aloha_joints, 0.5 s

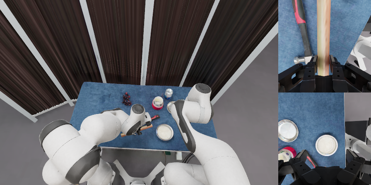R joints -1 -42 1 -154 0 113 46, 326 -251 302, 0 0 -100, -100 2 0, 85. L joints -28 -13 -9 -163 -4 151 -14, 289 39 113, 0 0 -100, -91 -42 0, 24. Camera -94 16 1158, 57 3 -82, 9 -100 3
[-0.493, -0.224, -0.156, -2.852, -0.063, 2.627, -0.238, 0.28, -0.015, -0.725, 0.016, -2.689, 0.007, 1.967, 0.802, 1.00]

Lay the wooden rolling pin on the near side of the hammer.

[-0.580, 0.018, -0.197, -2.920, 0.014, 2.934, -0.051, 0.00, -0.015, -0.725, 0.016, -2.689, 0.007, 1.967, 0.802, 1.00]
